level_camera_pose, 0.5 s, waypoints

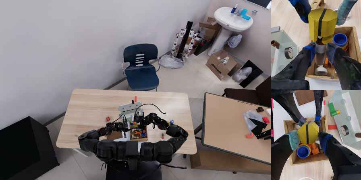R 13 1119 399, -57 82 4, 8 1 100, 30. L -5 1160 404, 90 40 19, 13 18 -98, 16. Camera 1321, 0 84 54, 100 -1 0
R503780350443582504508501600030 L499790351590540519513518402016

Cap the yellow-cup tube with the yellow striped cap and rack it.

R503780350443582506514503599000 L499790351589539522516520403000
